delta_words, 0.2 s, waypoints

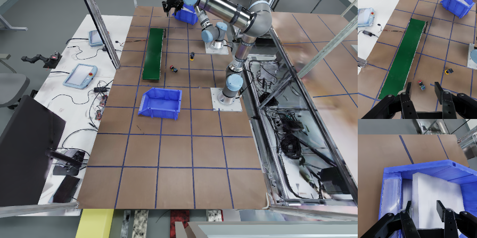R 64 932 2137, 64 76 9, 73 -56 -40, 53. L -32 515 1106, -13 90 42, 95 0 30, 50. Camera 1019, 3 88 48, 100 -4 0

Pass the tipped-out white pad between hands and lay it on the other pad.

R left 9 up 16 away 6 tipaway 3 cw 1 tipleft 9 open 1 L right 0 tipaway 0 open 1
